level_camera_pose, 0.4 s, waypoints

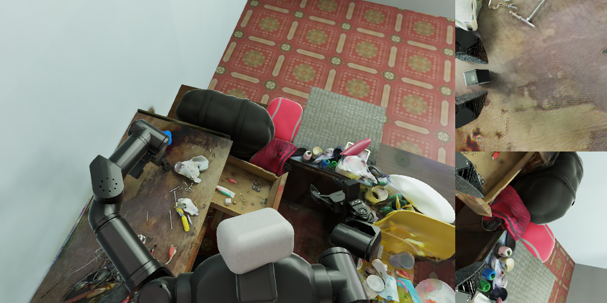R 377 1078 367, -24 59 77, 95 -1 30, 92. L -305 1161 463, 1 100 0, -86 1 51, 41. Camera 1198, -1 91 42, 100 1 0
R594770342476559577595499530092 L424790366501600500414501551041

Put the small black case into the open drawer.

L423791366500600500414500551037
